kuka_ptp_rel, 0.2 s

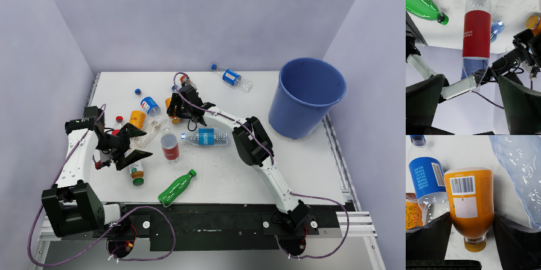R joints 40 146 117 -7 0 39, 493 139 36, 62 52 -58, 23 -83 -51, 62. L joints 9 74 60 -72 40 -100, 240 214 185, 17 -61 -77, 95 31 -4, 85. Camera -174 15 951, 51 0 -86, -1 -100 0

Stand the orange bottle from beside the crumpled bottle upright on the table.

R: PTP_REL {A1 -0.84, A2 -2.38, A3 -0.50, A4 -3.75, A5 -1.37, A6 1.44}
R: GRIP(21.3)
L: PTP_REL {A1 -0.44, A2 -2.69, A3 0.74, A4 6.48, A5 -0.19, A6 12.20}
L: GRIP(86.0)
